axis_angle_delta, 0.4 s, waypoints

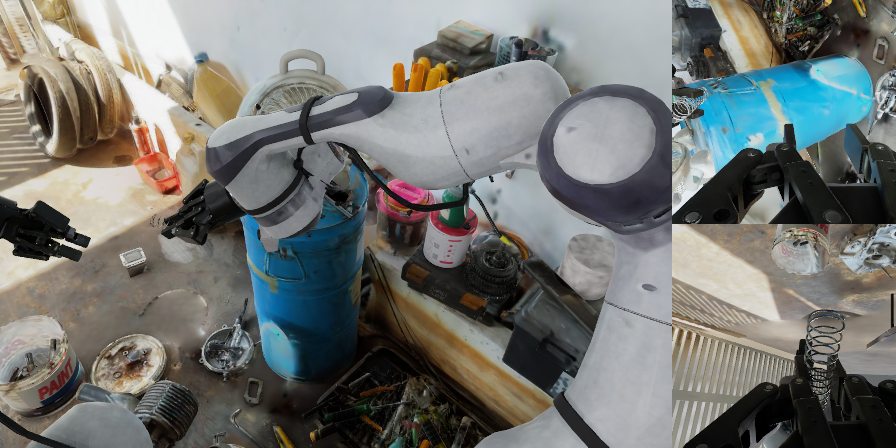R 502 262 591, 9 82 -56, -99 1 -15, 21. L 497 437 545, 5 -80 -60, 4 60 -80, 43. Camera -110 5 1150, 74 -4 -67, -3 -100 2

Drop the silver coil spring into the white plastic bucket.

right position: 0.5 0.9 -0.2; rotation: 0.64 0.52 0.57 1.7; gripper: 0.0
left position: 0.5 -4.6 5.0; rotation: -0.65 -0.75 -0.16 5.4; gripper: 4.2
